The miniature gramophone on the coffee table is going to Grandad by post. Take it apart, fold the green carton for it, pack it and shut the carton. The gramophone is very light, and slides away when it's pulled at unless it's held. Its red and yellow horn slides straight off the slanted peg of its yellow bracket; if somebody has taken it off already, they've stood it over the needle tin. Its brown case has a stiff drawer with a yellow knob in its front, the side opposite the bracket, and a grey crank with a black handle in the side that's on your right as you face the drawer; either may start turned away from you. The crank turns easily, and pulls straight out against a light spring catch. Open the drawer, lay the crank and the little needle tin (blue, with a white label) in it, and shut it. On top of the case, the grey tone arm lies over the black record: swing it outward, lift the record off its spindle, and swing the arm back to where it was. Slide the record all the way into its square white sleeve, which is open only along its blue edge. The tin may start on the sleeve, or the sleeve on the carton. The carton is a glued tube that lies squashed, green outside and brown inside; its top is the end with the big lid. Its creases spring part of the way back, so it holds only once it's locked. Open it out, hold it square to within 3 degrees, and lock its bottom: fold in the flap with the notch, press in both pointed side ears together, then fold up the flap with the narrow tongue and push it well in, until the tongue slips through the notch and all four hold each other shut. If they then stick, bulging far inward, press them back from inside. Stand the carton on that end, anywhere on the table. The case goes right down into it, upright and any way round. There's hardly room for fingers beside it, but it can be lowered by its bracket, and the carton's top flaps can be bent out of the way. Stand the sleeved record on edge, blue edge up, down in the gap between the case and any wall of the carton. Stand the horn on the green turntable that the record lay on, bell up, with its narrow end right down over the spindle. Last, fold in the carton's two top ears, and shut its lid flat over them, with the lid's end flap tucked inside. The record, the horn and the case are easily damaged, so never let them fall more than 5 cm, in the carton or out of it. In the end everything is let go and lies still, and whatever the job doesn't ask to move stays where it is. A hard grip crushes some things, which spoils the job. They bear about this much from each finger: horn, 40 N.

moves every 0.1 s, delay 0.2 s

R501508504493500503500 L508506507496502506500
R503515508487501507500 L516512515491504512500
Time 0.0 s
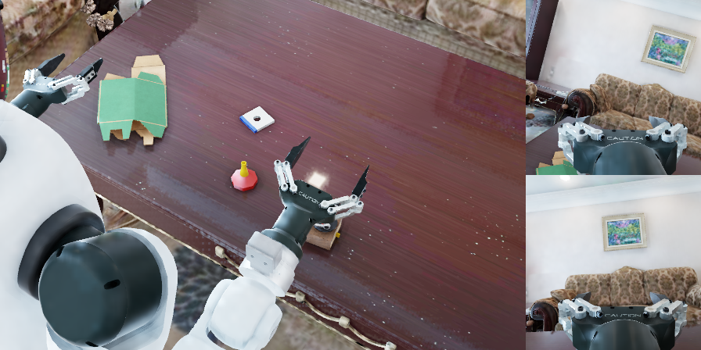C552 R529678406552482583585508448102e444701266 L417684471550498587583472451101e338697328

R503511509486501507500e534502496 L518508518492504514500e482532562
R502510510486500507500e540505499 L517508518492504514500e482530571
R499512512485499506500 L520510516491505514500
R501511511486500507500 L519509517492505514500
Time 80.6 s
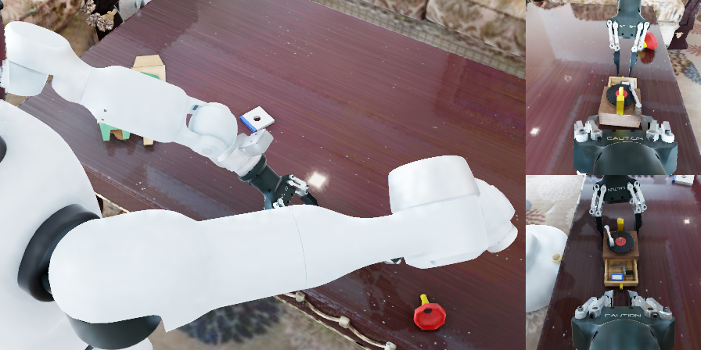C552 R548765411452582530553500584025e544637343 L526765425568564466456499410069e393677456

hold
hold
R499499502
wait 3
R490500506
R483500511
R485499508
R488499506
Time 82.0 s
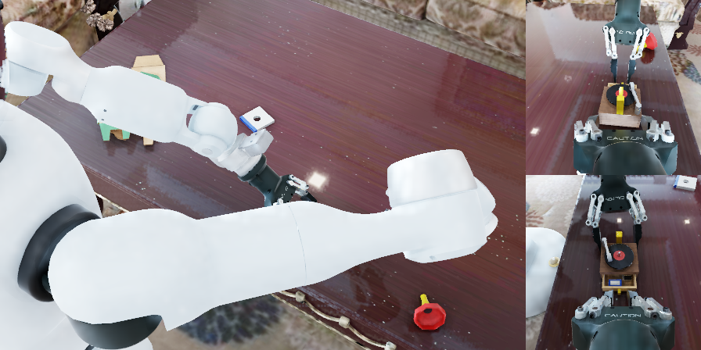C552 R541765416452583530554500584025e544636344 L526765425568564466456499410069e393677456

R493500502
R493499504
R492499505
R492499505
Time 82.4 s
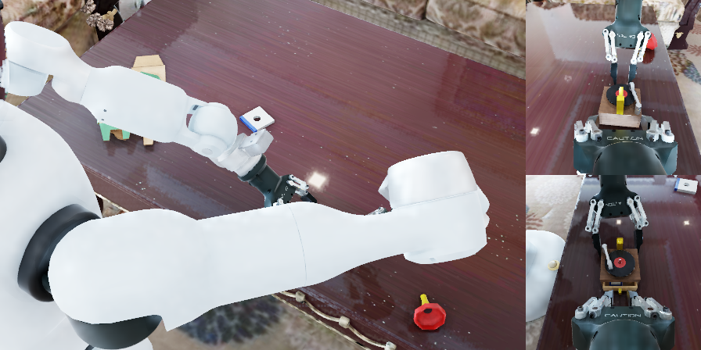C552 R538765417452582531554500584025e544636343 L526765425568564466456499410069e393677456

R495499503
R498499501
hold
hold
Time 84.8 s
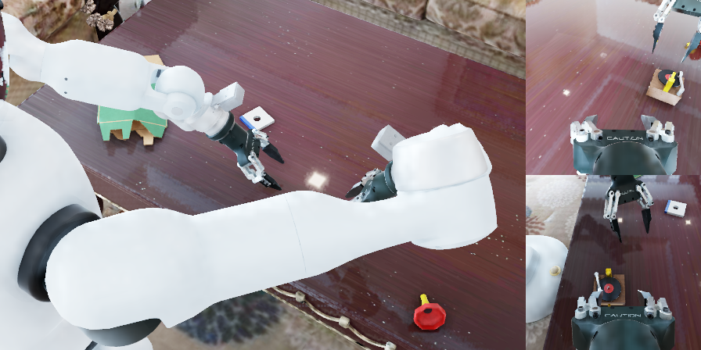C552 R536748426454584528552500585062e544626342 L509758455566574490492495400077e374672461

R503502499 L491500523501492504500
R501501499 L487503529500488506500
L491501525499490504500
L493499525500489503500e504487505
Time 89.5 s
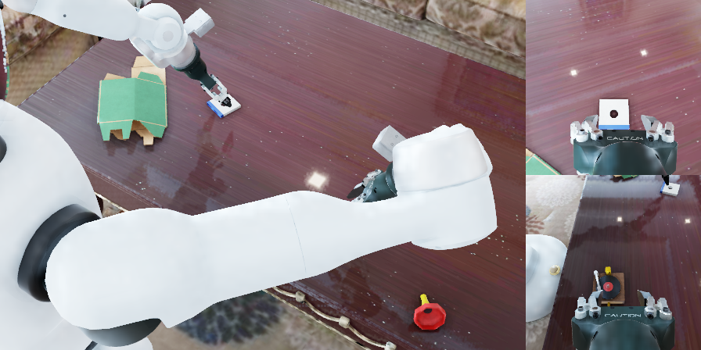C552 R536748426454585528552500585062e544626342 L474757515536590526560500420077e378640468

L494500504e503492500
L497500502e504492500
hold
hold
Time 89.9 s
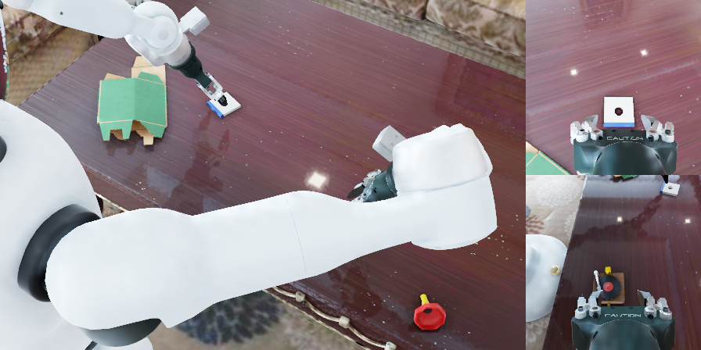C552 R536748426454585528552500585062e544626342 L472757517536590526560499420077e377638468

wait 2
R496508503 L504510502
R491516506500498500500 L507520504
R488518505 L505519505
R491514506 L502511506
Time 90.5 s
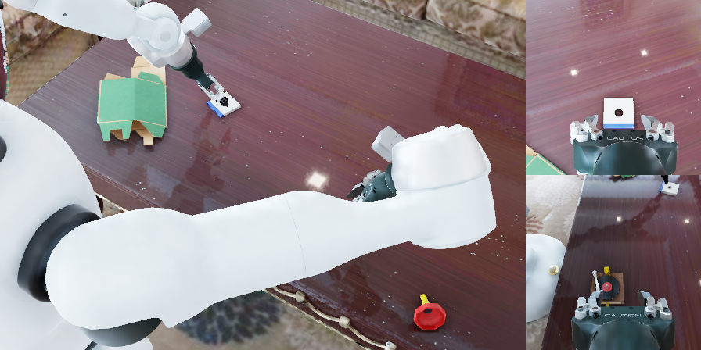C552 R536750426455585528552500585062e544627343 L473760517536590526559500420077e379639468

R492507497 L503508506
R491503491 L503509504e512502499
R493500491 L502506502e510498499
R493500493 L500501503500499500494
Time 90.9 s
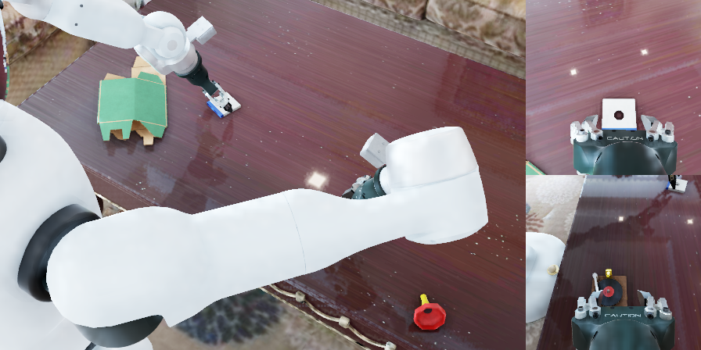C552 R532755426454585527551500586062e543629346 L475765518536590526560499420077e383643467

R494500493 L500499502500499500494
R494500492 L500499501500500500488
R495500494 L500499501500500500488
R496499497 L500499501500500500488
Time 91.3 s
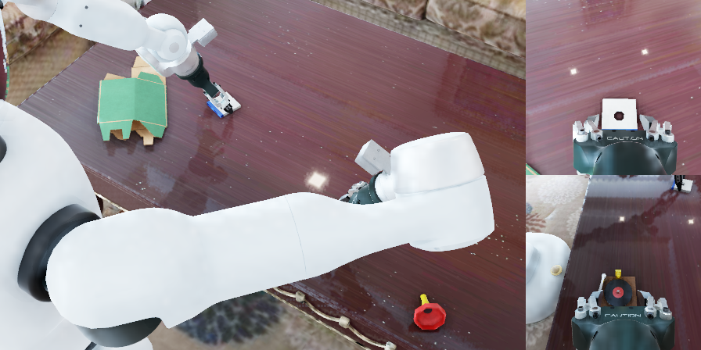C552 R529755423454585527551500586062e544628343 L475767519535590526560499420071e386643467

R499502500e501504497 L500499501500500500488e506493500
R501505503e501507500 L500499501500500500488e507493500
R500506504 L500500501501500500488
R500504503500500500494 L499501500500500500494
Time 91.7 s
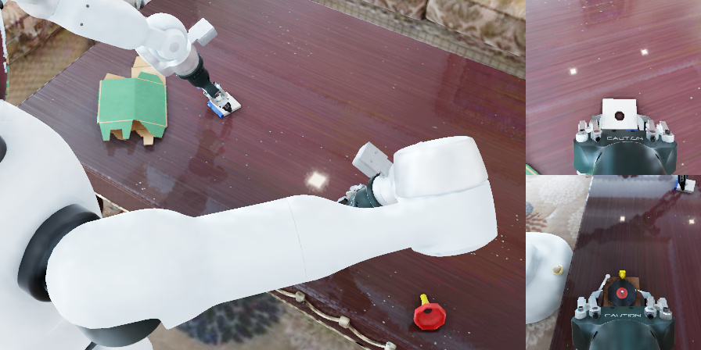C552 R529755422454585527551500586062e544628341 L475766519536590526560499420060e387642467

R500501503500500500494 L500500499500500500494
R500500502500500500488 L500500500500500500494
R499500501500500500488 L500500500500500500504
R499500501500500500488
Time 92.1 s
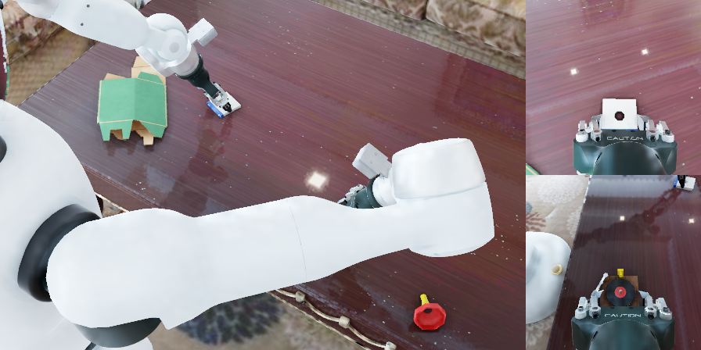C552 R529756423454585527551500586056e544630342 L475766519535590526560500420059e387641467

R499500501500500500488
R499500501500500500494
R499500501500500500494
R499500500500500500494
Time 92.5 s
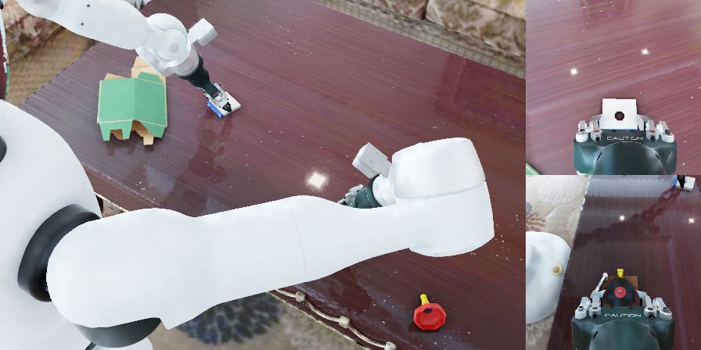C552 R529756423454585527551500586051e544630342 L475766519535590526560500420059e387641467

R499500500500500500504
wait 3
R500493500 L499492493500497500500
R501486500 L498484487500494500500
R504483492 L498489474500490500500
R506484484 L496498464499486500500
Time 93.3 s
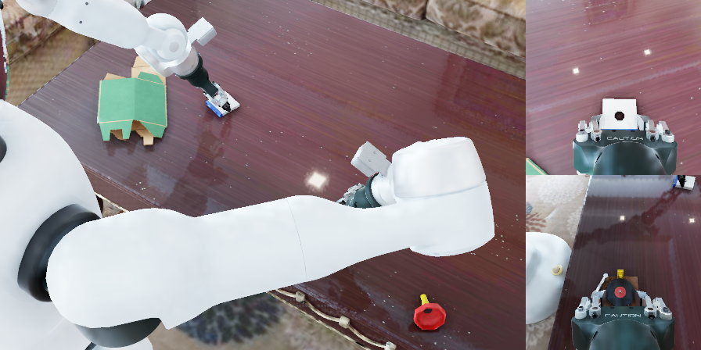C552 R528755423454585527551501586051e544629341 L474764518534590528563500422059e386640467

R505491485 L498503468498491500500
R496496481 L499502472499491500500
R488499472 L495501472500486500500
R489500476 L498503472499491499500e494509500
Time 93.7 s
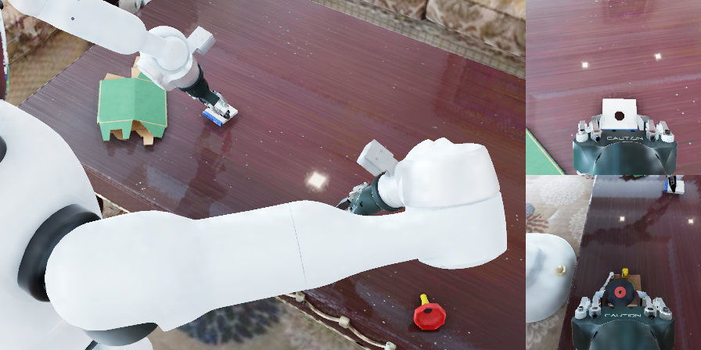C552 R529750418455585527551500586051e545625335 L473762508529590534575500434059e383638468

R487499477e502501473 L498502472499491500500e495511500
R486499472e502502466 L494501471500486500500
R488499479 L500501473499491499500
R489504489 L498502471499491500500
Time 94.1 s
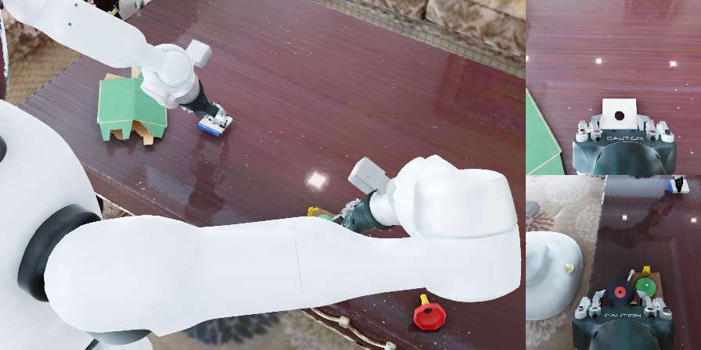C552 R525750408455585527551500586051e545624326 L471763498522589539586501449059e382641468

R492509491 L495500469500486500500
R494509490 L499502469498491500500
R501505501 L499503476499492500500e500518498
R507502512 L496503479500489500500e500522497
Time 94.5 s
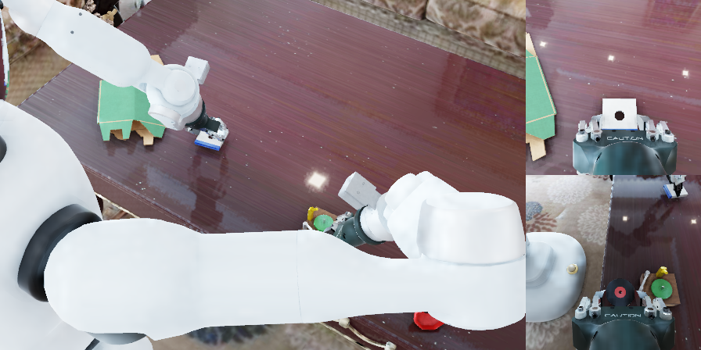C552 R520752403455585527551500586051e546625320 L469763487516590541594500465059e384644467

R511500517 L498509480499494500500
R512501517 L502509493
R513501517 L500506500500500500517
R512501517e500508511 L499502501500500500517
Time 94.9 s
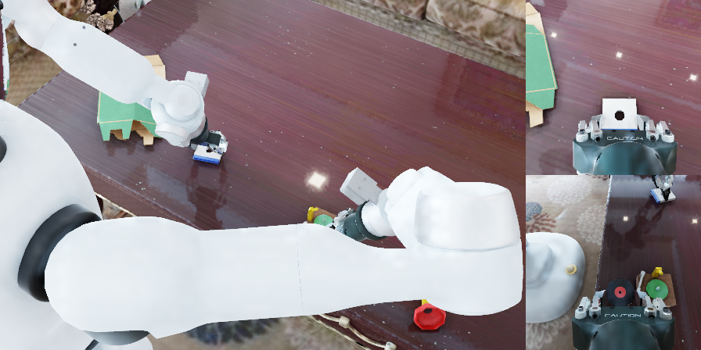C552 R522753407454585527551500586051e546626324 L468765479511590543597500474059e385650466

R509500510e500507504 L499500500500500500513e495505500
R505501503 Le496505500
R502493494
R502487490
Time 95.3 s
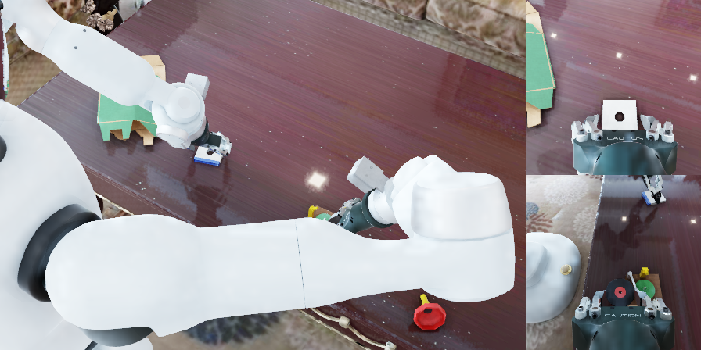C552 R525753412454585527551500586051e546627328 L468766480511590543597500475075e385652466

R501488492
R503490494
R505490495
R506491496
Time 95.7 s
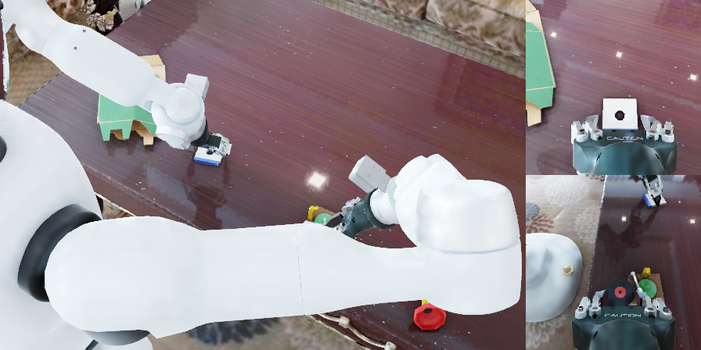C552 R525749410454585527551500586051e546626324 L468766479511590543597500475076e385652466

R505493496
R505494496
R505494497 Le497505499
R504494497 Le497505499
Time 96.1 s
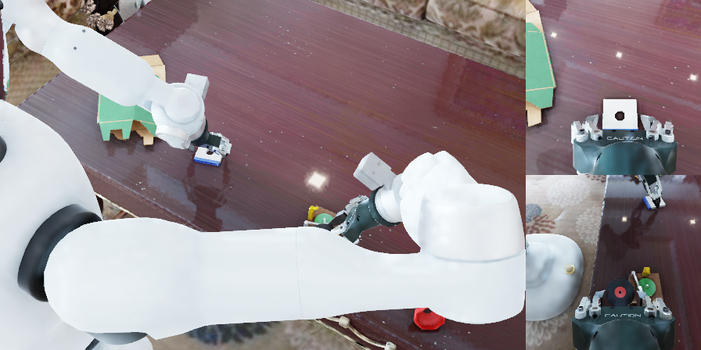C552 R527745408454585527551500586051e545624321 L468766479511590543597500475076e385652466

R504494496
R503496497
R502499498
R501500499
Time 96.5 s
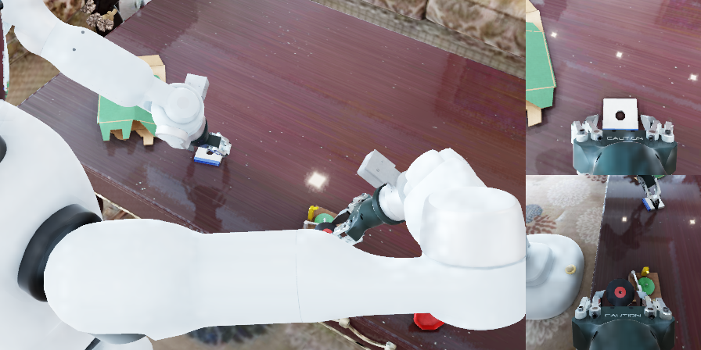C552 R528743408454585527551500586051e545623320 L468766479511590543597500475076e384653466

R502500499
R502500499
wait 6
R489504509500506500500 L500490498498499500494
R478507519500513500500 L499479497497498500494
R471507518500511501500 L502476498498498499488
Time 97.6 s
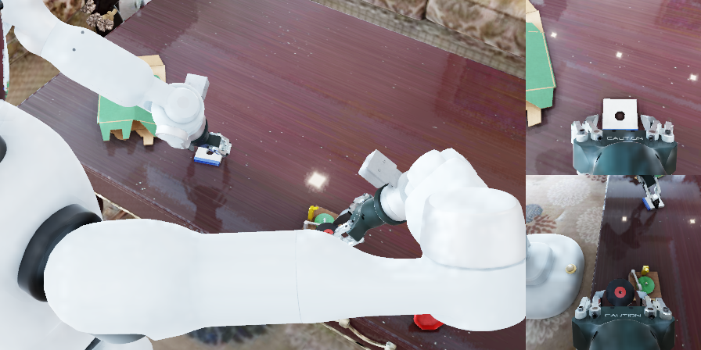C552 R528743408456585528553500585051e545623319 L468766479511590542597500475075e384653466

R469507517500510501500 L502487502494495500488
R469508520500513501500 L502496506490493501488e495510499
R469507518500511501500e502512504 L503496514492492500488e494514498
R469508518500510501500e502514506 L502498512491492500488
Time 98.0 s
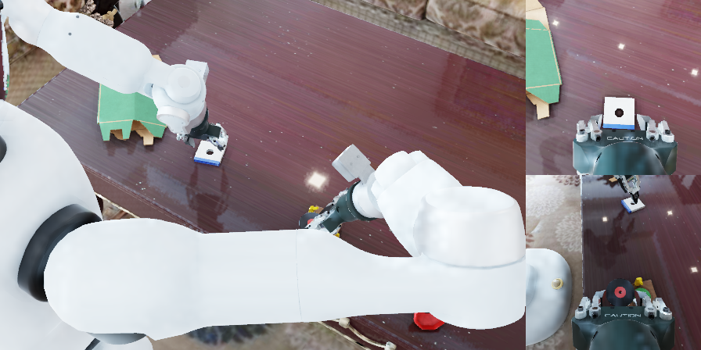C552 R520746417462585536569499573051e546625321 L468759478508593535598499480061e382651467

R469507521500512501500 L503498511491492500488
R469508518500511501500 L503497512492492500488
R468507519500512501500 L503498511491492501488e502518496
R468509519499514501500 L503498513489491501488e504523494
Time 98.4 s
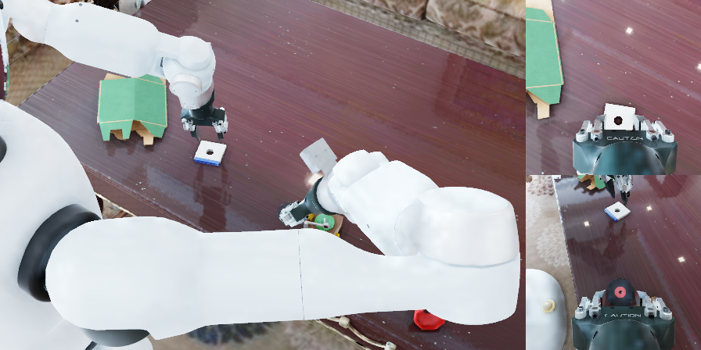C552 R510749425470585543581499559051e546629324 L469758482505597523600498491045e381654466

R471506515500510501500e500517514 L504499511491492500488
R472507514500510501500e499519515 L503497512492492500488
R471508519500513501500 L503498510490492501488e511516494
R469507517500510501500 L503498512492492501488e510520493
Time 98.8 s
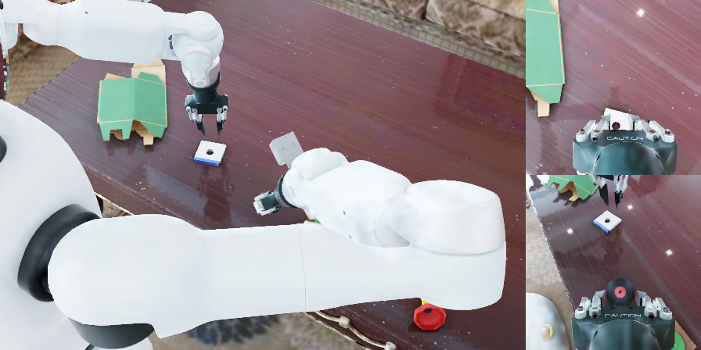C552 R501752433479585548591499542051e546635331 L470758486501600509600499502029e383660464

R471508516500511501500 L503500506496495499488
R471509519500514501500 L502500502499499499490
R472506515500510501500 L500500500500500500492
R472506515500510501500 L500500500500500500493e500511496
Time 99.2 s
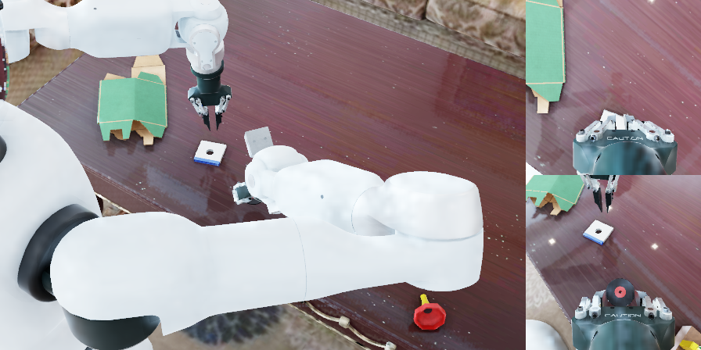C552 R491755442489585552597499523051e544642340 L470757489500600501600500509013e386665463

R472508519500513501500 L501500500500500500495e500513495
R469508519500511501500 L503501498
R473508520500512500500
R474508520500512501500
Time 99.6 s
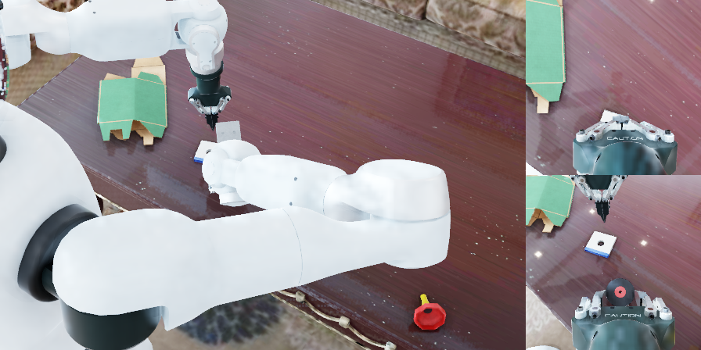C552 R481758449497585553600500506051e540651353 L470757489500600500600500509000e385668462

R474508518500510501500e479529523
R486505511500507500500e486521512
R486505508499506501500 Le500509496
R488504509499507501500 Le500509496
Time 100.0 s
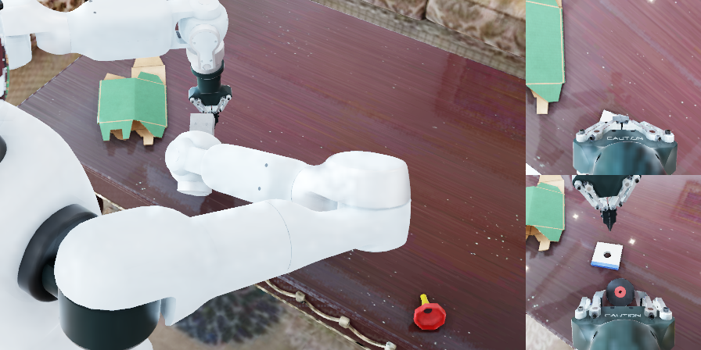C552 R472761457506585553600499490051e532661364 L471757489500600501600500509000e386668462

R486503509500505501500
R490504507500504500500
R492504505500504500500
R492503504500504501500
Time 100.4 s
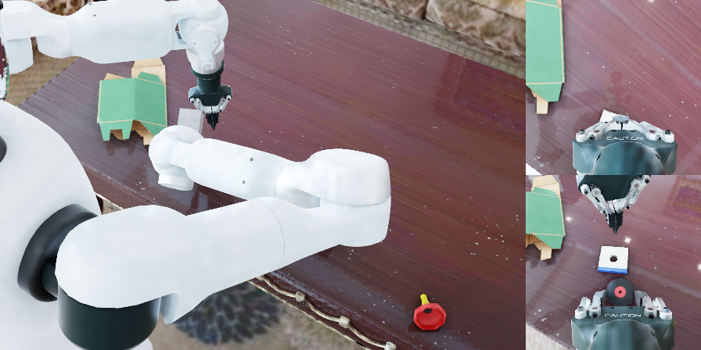C552 R468762460510585552598500482051e528666369 L471757489500600500600500509000e386670461

R493502504500503501500
R493502504500503500500
R493502504500503500500e491513503
R493502502e493512500
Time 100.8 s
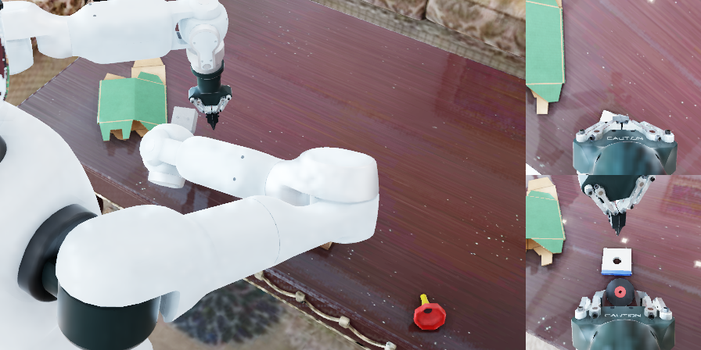C552 R466763462512585552597500477051e525668371 L471757489500600501600500509000e386670461

R496502500
R498500500
hold
hold
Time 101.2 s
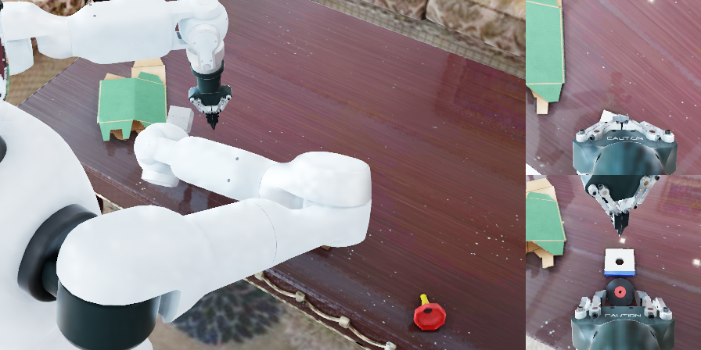C552 R464764463513585552597500475051e523671372 L471757489500600501600500509000e386670461

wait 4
R500504502500501500500 L500510500
R501507503 L501518500
R502507503 L500520499
R502506503 L500516500
R501505503 L500512501
R501503503 L499510500
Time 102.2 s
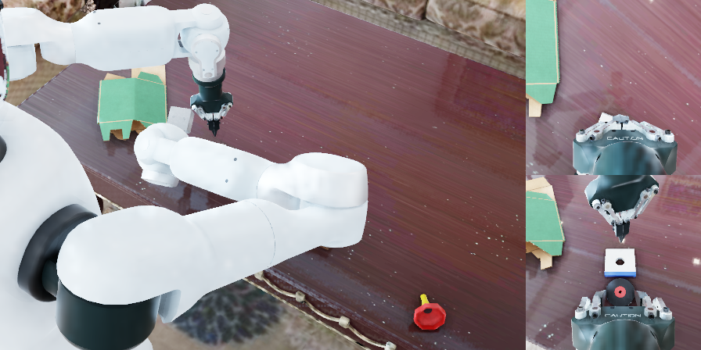C552 R464765464513585551597500474051e522672372 L471763489500600500600500509000e387673460

R502502503e498506498 L499509500e501509496
R501501502e498507497 L499506500e501508496
R502501503498501501500
R504501505497501500500
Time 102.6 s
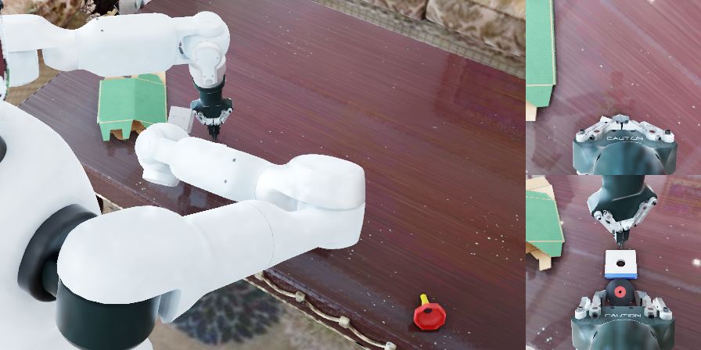C552 R464766466513585552597500475051e521673373 L471767489500600501600500509000e388675458

R504501507497501500500
R504500507497500501500
R504500504
R504500503
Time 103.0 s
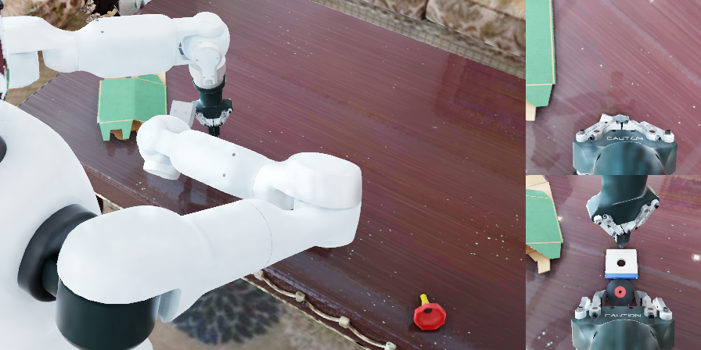C552 R464767467513586548597500474051e520674373 L471767489500600501600500509000e388675458

R503501502
R503501501
R504500501
R504500502
R503501501
R503501501
R503501501
R503501500
R503501500
L499500502
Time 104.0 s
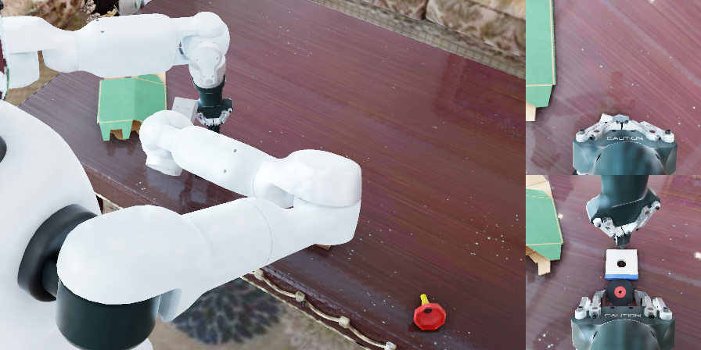C552 R464767468512587547597501475051e520673374 L471767489500600501600500509000e388675458

L500500502
R502500503501501499500 L500500502500502500500
R503500508 L501500501
R502500510501501500500
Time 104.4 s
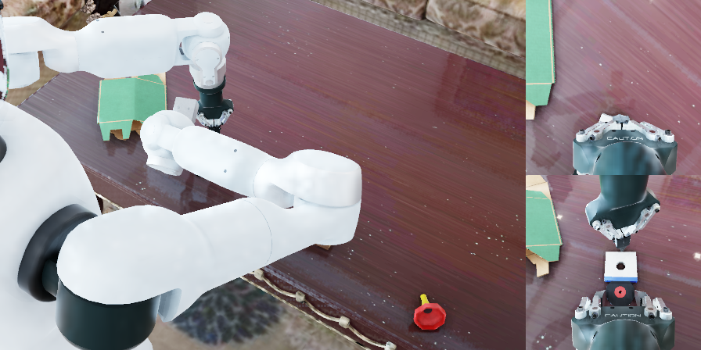C552 R465767469513587548596500474051e519673374 L471767489500600500600500508000e388675458

R502500511
R502500507501501500526
R500500502500501500526e498505499
R498499500500500500519
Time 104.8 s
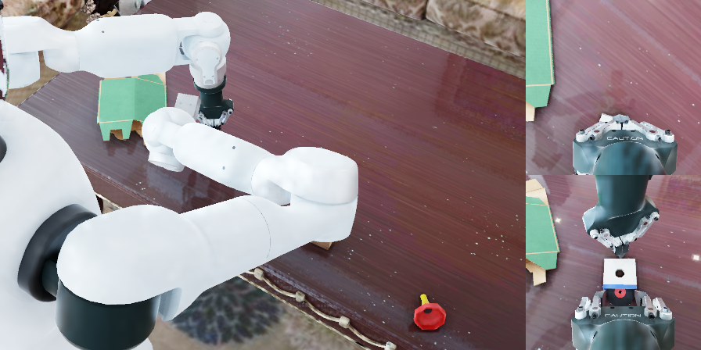C552 R466767472514586549596500473054e519673375 L471767489500600500600500508000e388675458

R497499501500500500505
R498498501
R497498501
R498499500
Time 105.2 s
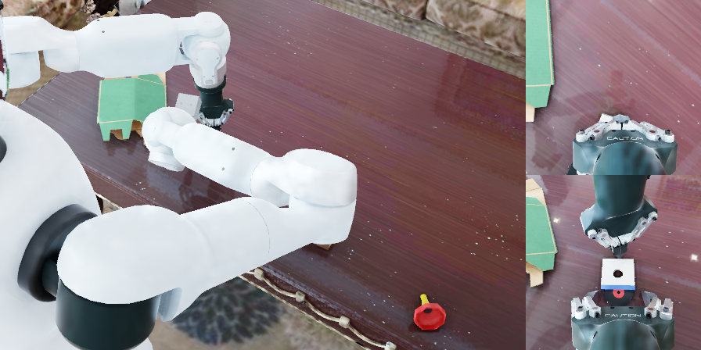C552 R467767472515586548596500472076e518674375 L471767489500600500600500508000e388675458

R499499501507500499500 L500487500
R499499502514500497500 L500475500
R497504495508499498500 L502479502
R496504495506499498500 L502482502
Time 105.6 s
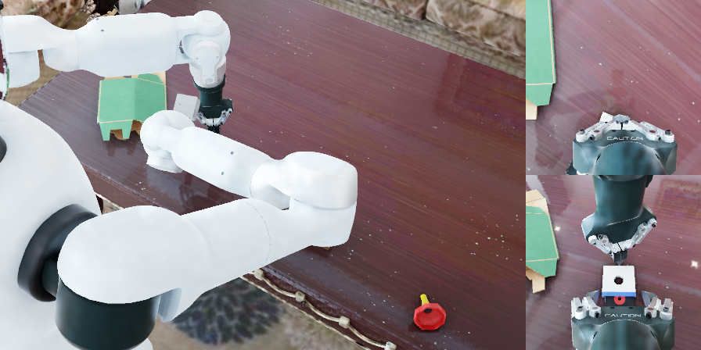C552 R467765474516582555596500471076e518675374 L471765488500600500600500507000e388675458

R500498502509500497500 L499482500
R499504496507500498500e499514488 L501479502
R500503497505500499500e499513489 L501486501
R500502498508500498500 L501493501
